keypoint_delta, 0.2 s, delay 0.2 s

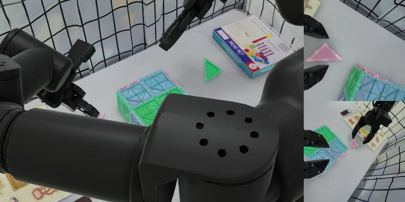R 36 671 757, -58 78 -24, 9 36 93, 29. L -185 818 638, 18 94 30, 86 0 -51, 64. Camera 872, 0 77 64, 100 0 0

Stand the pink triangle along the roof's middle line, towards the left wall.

R508491517499486481487490489 L500501500504499497496499501
